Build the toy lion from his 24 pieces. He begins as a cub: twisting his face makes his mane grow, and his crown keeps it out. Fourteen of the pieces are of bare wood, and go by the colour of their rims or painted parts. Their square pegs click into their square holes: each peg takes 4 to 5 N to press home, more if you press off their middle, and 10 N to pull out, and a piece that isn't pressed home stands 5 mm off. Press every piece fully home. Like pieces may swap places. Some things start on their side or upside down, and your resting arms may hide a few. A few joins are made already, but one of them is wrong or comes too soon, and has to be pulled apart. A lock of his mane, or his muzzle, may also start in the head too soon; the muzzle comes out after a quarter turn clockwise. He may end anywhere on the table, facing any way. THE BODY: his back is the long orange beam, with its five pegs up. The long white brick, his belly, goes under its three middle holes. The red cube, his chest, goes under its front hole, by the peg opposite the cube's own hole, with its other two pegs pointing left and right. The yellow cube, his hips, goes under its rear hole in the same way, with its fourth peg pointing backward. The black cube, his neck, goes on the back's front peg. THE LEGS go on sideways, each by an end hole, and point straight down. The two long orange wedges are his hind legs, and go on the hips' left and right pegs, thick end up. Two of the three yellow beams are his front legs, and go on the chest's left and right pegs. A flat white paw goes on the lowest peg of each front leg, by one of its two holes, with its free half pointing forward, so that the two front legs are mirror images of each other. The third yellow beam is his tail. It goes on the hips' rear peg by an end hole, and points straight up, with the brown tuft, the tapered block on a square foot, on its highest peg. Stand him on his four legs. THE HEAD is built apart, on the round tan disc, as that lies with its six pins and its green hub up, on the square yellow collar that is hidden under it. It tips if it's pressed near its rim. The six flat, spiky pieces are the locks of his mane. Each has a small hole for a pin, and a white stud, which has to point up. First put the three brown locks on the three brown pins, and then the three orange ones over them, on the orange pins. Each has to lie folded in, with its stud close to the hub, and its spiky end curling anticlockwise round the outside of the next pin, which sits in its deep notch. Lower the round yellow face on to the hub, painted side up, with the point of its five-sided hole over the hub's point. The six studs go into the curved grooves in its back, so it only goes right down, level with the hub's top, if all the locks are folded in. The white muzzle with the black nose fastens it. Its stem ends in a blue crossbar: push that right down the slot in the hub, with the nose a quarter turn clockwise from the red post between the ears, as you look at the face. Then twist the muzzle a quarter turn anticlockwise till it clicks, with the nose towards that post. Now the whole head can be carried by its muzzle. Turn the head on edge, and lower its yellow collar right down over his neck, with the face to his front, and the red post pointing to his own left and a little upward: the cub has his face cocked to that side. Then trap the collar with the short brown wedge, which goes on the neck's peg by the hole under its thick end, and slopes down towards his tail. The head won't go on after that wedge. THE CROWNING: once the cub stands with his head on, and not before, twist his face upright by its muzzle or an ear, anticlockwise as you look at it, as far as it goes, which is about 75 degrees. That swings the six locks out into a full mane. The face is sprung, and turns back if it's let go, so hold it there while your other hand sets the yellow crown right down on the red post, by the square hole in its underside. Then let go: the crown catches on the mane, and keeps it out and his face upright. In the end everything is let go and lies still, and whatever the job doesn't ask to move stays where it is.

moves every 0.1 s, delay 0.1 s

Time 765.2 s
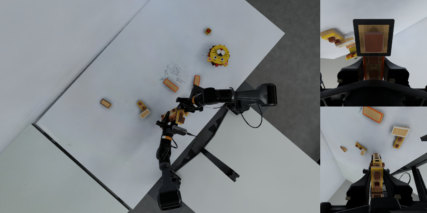C587 R521786262454585473587537468031 L511807260524535590413467536031

R500505498 L500496501
R500505497 L500496501
R501505497 L500497501
R501505498 L500497501
R502505499 L500497501
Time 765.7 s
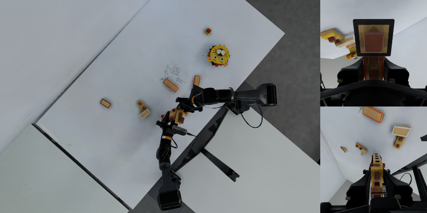C587 R521786262453584473587537467031 L511807260524535590413467536031

R502505499 L500497501
R502505499 L500497501
R501504498 L500497501
R501504498 L500497501
R501503499 L500497501
R501503499 L500498501
R501503499
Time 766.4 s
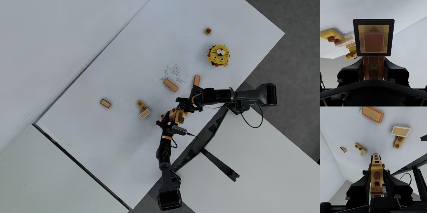C587 R521787262454585473587537467031 L511807261524535590413467536031

R501503499
R501502499
R501502499
hold
hold
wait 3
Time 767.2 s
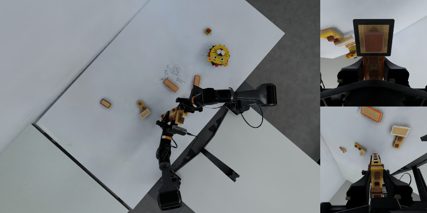C587 R521787262454585473587536466031 L511806261525534591413467536031

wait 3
R499500500
R498500499
R498500499
R498500499
R498501500
R498501501501500500490
R498502501
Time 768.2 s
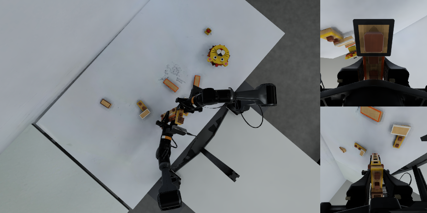C587 R521787262454584472587536466031 L511806261524534591413467536031

R498503500
R497503500
R498504500
R499504499
R500504500
R500504500
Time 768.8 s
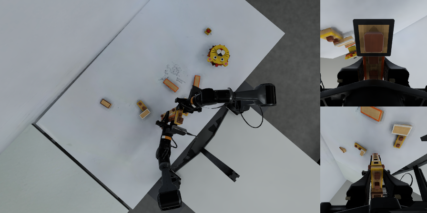C587 R520788261454584472587536466031 L511806261524534591413467536031

R500503500
R500502500
R501502500
R501502500
R500502500
R501502500
R501502500
R500502500
R501502500
R501502500
R500502500
R501502500
R501502500
R501502500
R501502500
R501502500
R500502500
R500502500
R501502500
R501502500
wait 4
R499506500500499498490 L504491502504501500490
R499510500 L506483504507502499490
R498511500499499498490 L508479505508503499490
R498513500499498498490 L510475506510504499490
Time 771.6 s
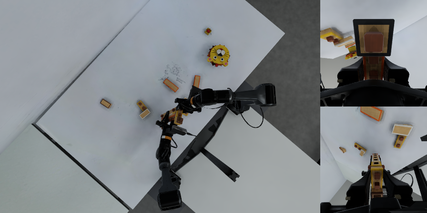C587 R520789261454584472587537466031 L511806261524535591413467536031

R499514499499498497490 L511472506511504499490
R500512499499498497490 L511472506511504499490
R499514499499499497490 L512469507513505498490
R499516498499499496490 L513466507514505498490
R499517498499499496490 L513464508515505498490
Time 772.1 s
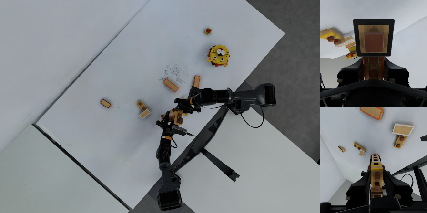C587 R520790261454584471587536467031 L511807261524535591413467536031

R499518499499499496490 L515461509516506498490
R499519499499499495490 L516458509517506498490
R499519499499498495490 L516455510518506498490
R499518499499498496490 L516455510518506498490
R500516499499499496490 L516456510518506498490
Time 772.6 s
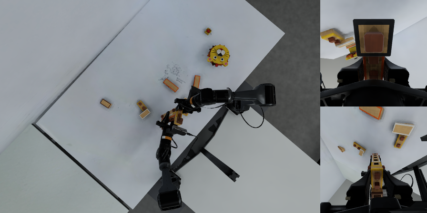C587 R520791261454584470587536467031 L511807260524535590413467536031

R500515499500499496490 L516456510518507498490
R500515499500499496490 L517455510518507498490
R500515500500500496490 L517455510518507498490
R500515500500500496490 L517455510518507498490
R500515500500499496490 L517455510518507498490
R500515500500500496490 L517455510518507498490
R500515500500500496490 L517455510518507498490
R500515500500499496490 L516457509517506498490
R500515500500500496490 L516457510517506498490
R500515500500499496490 L516457510517506498490
R500513501499500497490 L513466508514505498490
R500511501499500498490 L509473507511504498490
R500511501499500499490 L508477506509503498490
R500508500500500499490 L506481505508502498490
R500504500 L505484505507502498490
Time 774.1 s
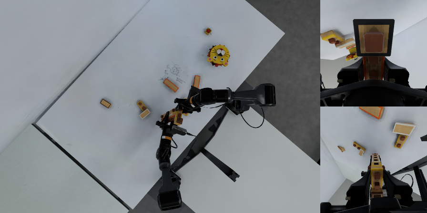C587 R520791261454583470587536467031 L511808260524536590413467536031

R500501501501500499490 L504486504506502498490
R500498501501501499490 L503488503505501498490
R500496501 L502490503504500498490
R500494501502500500490 L501493502503500498490
R500492501 L499496501502500499490
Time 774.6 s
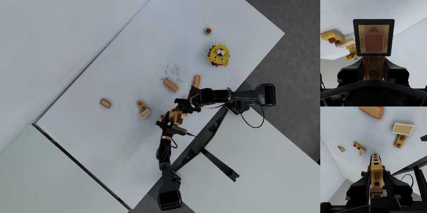C587 R520791261454584471587536467031 L511807260524536590413467536031

R499492501502500500490 L498499501501499499490
R499493501 L498499501
R499494501 L498500500
R499495501 L498502500
R499496501 L498502499
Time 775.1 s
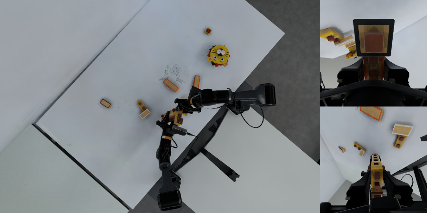C587 R520790261454584472587536467031 L511806261524534591413467536031

R499496501 L498502499
R498496501 L497502499
R498496501 L497502499
R499496500 L497502499
R499496500 L497503499
R499496501 L497503499
R498496501 L498502499
R498496501 L498502499
R499496500 L498503499
R499496501 L497503499
R498497501 L498502499
R498496501 L498503499
R499496501 L498503499
R499496501 L498502499
R499497501 L498503499
R499497500 L498503499
R498496501 L498503499
R499497501 L498503499
R499497500 L498503499
R499497501 L498503499
R499497501 L498503499
R499495501500500501490 L497505498498499500490
R499493501501501502490 L496508497497499500490
R499492501 L496511497496498500490
R499491501 L494513496495498500490
R499491502 L495512496495498500490
R499491502 L495512496495498500490
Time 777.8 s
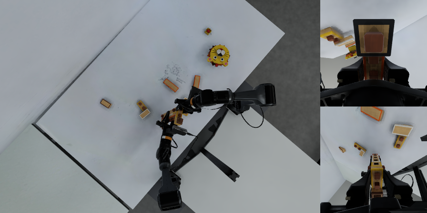C587 R520789261454585473587537467031 L511806261524534591413466536031

R499491501 L495512496495498500490
R499491502 L495512496495498500490
R499491502 L495512496495498500490
R499491501 L495512496495498500490
R499491502 L495512496495498500490
R499491502 L496512496495498500490
R499491502 L496511496496498500490
R499491502 L497510496496499500490
R499491501 L497510496496499500490
R499491501 L496510497496499500490
R499492501 L496511496496499500490
R498492501 L496511496496498501490
R498492502 L496511497496498501490
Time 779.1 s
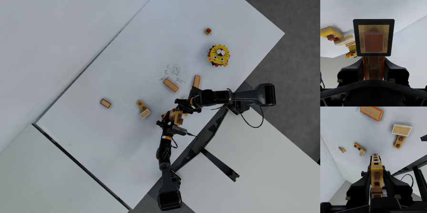C587 R520789261455585473587536467031 L512806261525534591413467536031

R498492502 L496511496496498501490
R499493501 L496511496496499501490
R499493501 L496511496496499501490
R499493501 L496512496495499500490
R499493501 L496511496495499501490
R499493501 L496511496496499501490
R499493502 L496511496496498501490
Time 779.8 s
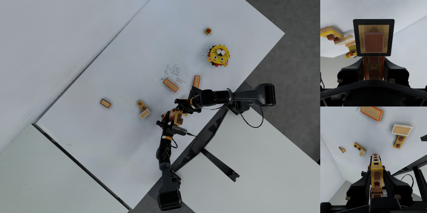C587 R520789261455585473587536467031 L512806261525534591413467536031

R499493502 L496511496496498501490
R499493501 L496511496496499501490
R499493501 L496511496496499501490
R499493501 L496511496496498501490
R499493501 L496512496496498501490
R499496501 L496511496496499501490
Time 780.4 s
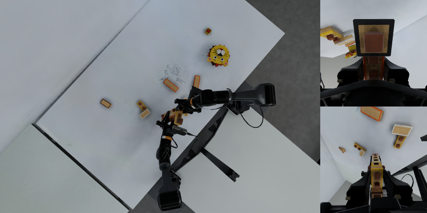C587 R520789261454585473587536467031 L511806261525534591413467536031

R499500501500500501490 L495511496496498501490
R499500501500500500518 L495511496496498501490
R499500500500499501518 L496511496496499501490
R500500500500499501514 L496511496496499501490
L498506499
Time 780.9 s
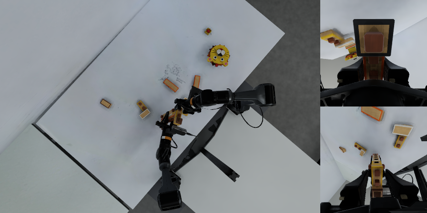C587 R520789261454585473587537467047 L510808260523536590412467535031

L500503500
L501502500
L502501500
R507492505
R514482509501498500500
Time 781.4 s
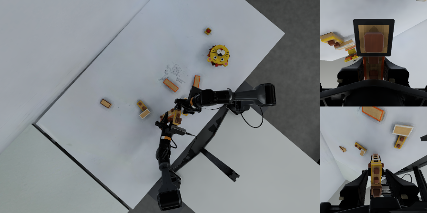C587 R520788261454585474587538468047 L509808260522537590412468535031

R522483513504493500500
R527488516507489500500
R529498517510485500500
R530505517512483500500
R531511516512481499500
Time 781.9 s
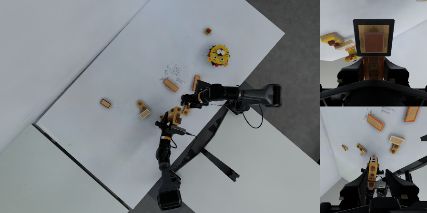C587 R529782268455586476589543484047 L509809260522538590412468535031

R531513515512481500500
R532513513512480500500
R532513512512480500500
R530513510512479499500
R529514509511479499500
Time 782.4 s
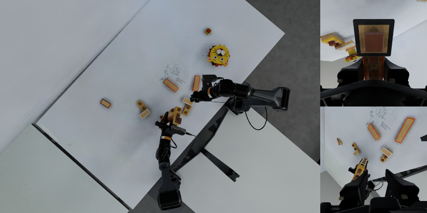C587 R540786274458589480589545513047 L509809260522537590412468535031

R518515511511480497500
R508516513511481495500
R490518515511482492500
R477522517510484489500
R478517515508488491500
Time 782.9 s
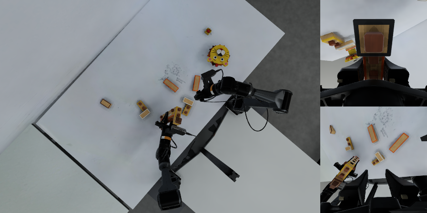C587 R543792279469594484583535544047 L510809260523537590412468535031

R475520515507489491500
R472520515508488492500
R472520515507489492500
R472523515507488492500
R470525515507488491500
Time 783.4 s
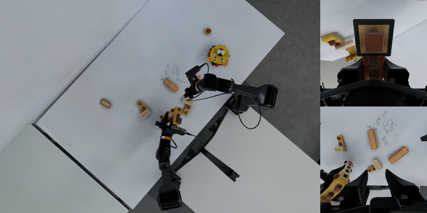C587 R534799284481597488579523557047 L510809260523537590412468535031

R472525513507488492500
R473528513507488492500
R475529511506488492500
R477527510506489493500
R483521507505492495500
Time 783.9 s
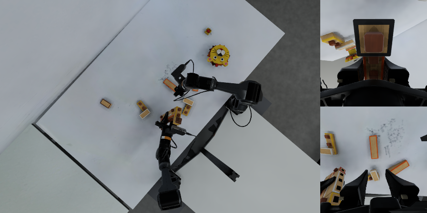C587 R524811289494600493571509570047 L510809260523537590412468535031

R487518505504494496500
R490516504503495497500
R491516504502495498500
R492514503502496498500
R493512503502497498500
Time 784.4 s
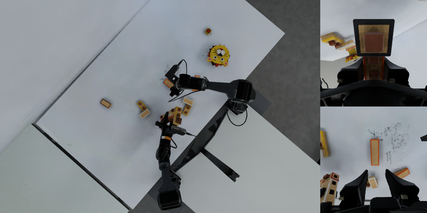C587 R520818291499600496565503576047 L510809260523537590412468535031

R493511503502497498500
R493510502502497499500
R494510501502497499500
R494509501501497499500
R496507501
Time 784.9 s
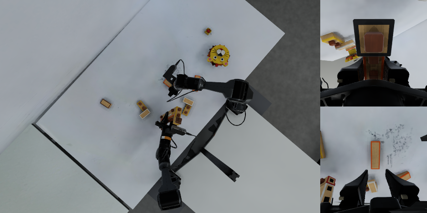C587 R519821292501600497563501577047 L510809260523537590412468535031

R496505501
R497503501
R497502500
R498502500
R498503500
R498503501
R498502500
R498503500
R498503500
R498503500
R498503500
R498503500
R498502500
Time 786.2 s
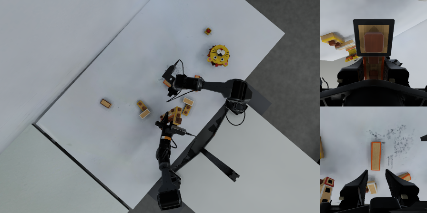C587 R518822292502600498562501578047 L510809260523537590412468535031

hold
hold
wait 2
R499509500501502500500
R499516500501504500500
R500520499500504499500
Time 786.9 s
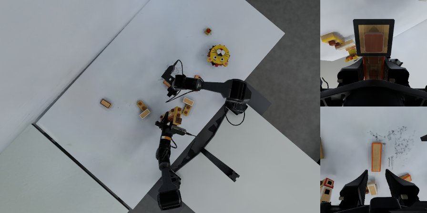C587 R517823292501600499562501579047 L510809260523537590412468535031

R503519498499504498500
R504516498499503498500
R504514499
R504510499
R504510500
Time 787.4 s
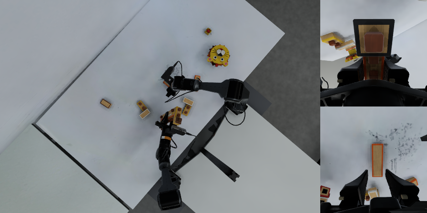C587 R516829292501600499564500577047 L510809260523537590412468535031

R505511501
R505510501
R505510501
R505510501
R505509500
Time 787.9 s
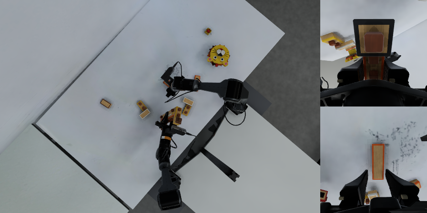C587 R516832292501600499564500577047 L510809260523537590412468535031

R505507500
R505505500
R505504501
R506504501
R505503500
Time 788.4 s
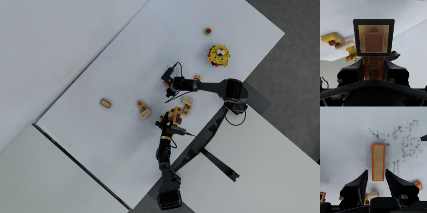C587 R517833292501600498564500577047 L510809260523537590412468535031

R504502500
R503502501
R503502501
R503502501
R503501501
R503501501
R503501501
R503501500
R503501500
R502501500
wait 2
R501500500500501500460 L502486504502498495490
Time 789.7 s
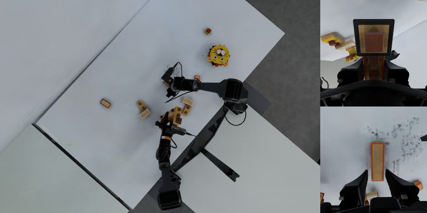C587 R517833292502600498564500577047 L510809260523537590412468535031

R501500500500501500460 L503471509505496490490
R501500501500501500467 L503468510505495489490
R501500500500501500469 L502459511507494487490
R501500500500500500469 L502456510507493485490
R501500500500500500469 L500460508506494486490
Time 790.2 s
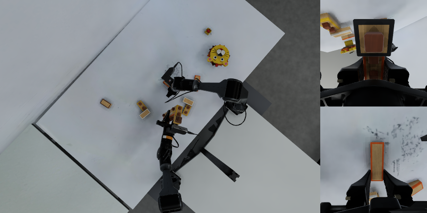C587 R517833292502600498565500576031 L512800262523530592408476531031

L501458507506494485490
L502455506506494483490
L502460504506495485490
L502457503506495484490
L503455501506496482490
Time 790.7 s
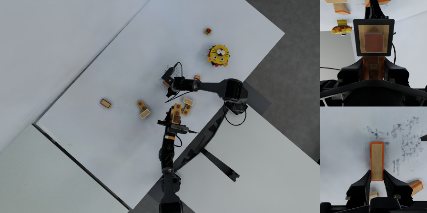C587 R517833292502600498565500576031 L514785265522518596403494524031

L502461501505496484490
L504466499504497482490
L507470498503498481490
L511483497500500478490
L514496497497501477490
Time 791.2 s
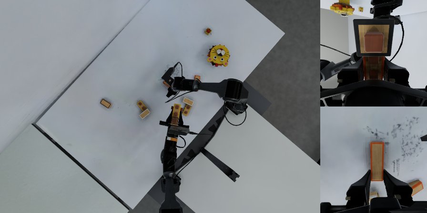C587 R517833292502600498565500576031 L517776264523509597403514522031

L516506497494502476490
L518511496493502476490
L518514496492503476490
L518516496492502477490
L518516495492502477490
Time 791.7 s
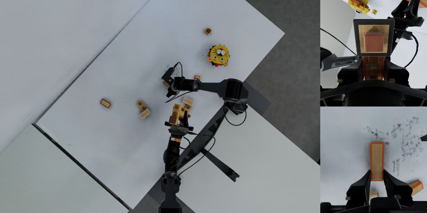C587 R517833292502600498565500576031 L524781262529510595413544521031

L518516494492502478490
R503485500499502500490 L517514494491502477490
R505470499499503501490 L516514494491502477490
R504471499499503502490 L511508496494501484490
R508467497498505504490 L510508496494501486490
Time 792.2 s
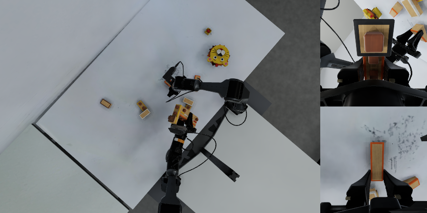C587 R520830292503600498566499575031 L533789259535513593431571516031

R513465495496508506490 L511508495494501487490
R516466494496509505490 L510508495494501487490
R522468491495510505490 L510509495493500486490
R526470490494511506490 L510509495493500486490
R527471490494512506490 L510509495493500486490
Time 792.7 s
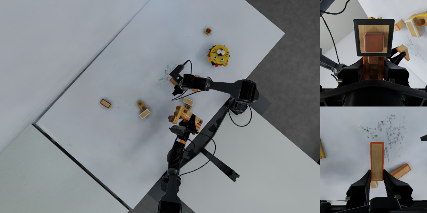C587 R526818291497600495573505568031 L538794257539515591445583510031

R529472488493512507490 L510509495493500486490
R530473487493513507490 L510510495492500485490
R530474486493512507490 L509510495492499486490
R531477484493512507490 L507513501493497486490
R532478482493513507490 L505516506493496487490
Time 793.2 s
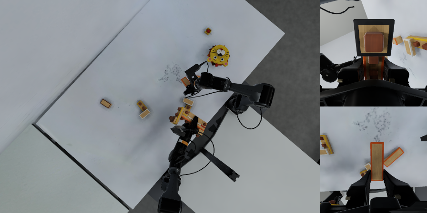C587 R540808288488599489583516554031 L543800254542518589461592500031

R529481483493512507490 L503516509494495488490
R520484484493513506490 L499521516495492490490
R512486484493513505490 L495526523496489492490
R506488486493511504490 L493523523497489495490
R494488488493514502490 L489523523499488498490
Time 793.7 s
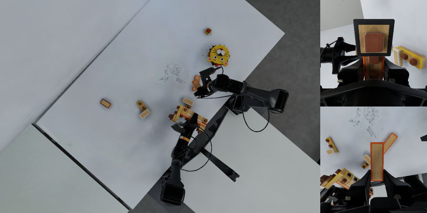C587 R550802283480597484590525537031 L545811257537522590475596487031

R483488490493516501490 L487524523500487500490
R483489493495513501490 L490517517501490501490
R478489493495513500490 L493505511501494501490
R473489492494515499490 L497496506502498500490
R468488489493519499490 L499494505
